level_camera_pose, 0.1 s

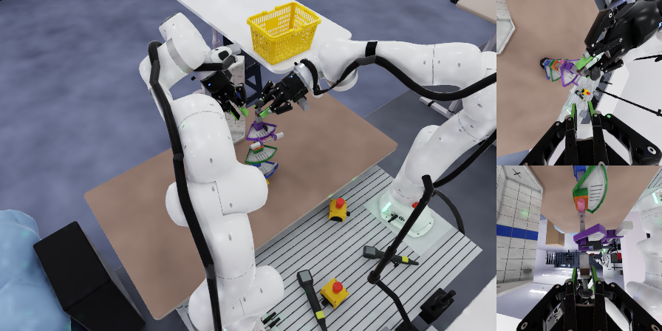R 40 817 898, -78 49 -39, 48 5 -88, 35. L -26 777 838, 55 81 -20, 80 -58 -13, 30. Camera 1171, 0 78 63, 100 0 0
R510704474422549461548505412035 L493694459555581480580442487030

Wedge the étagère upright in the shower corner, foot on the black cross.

R512703475422549461548505412036 L493695459552583483583446490030
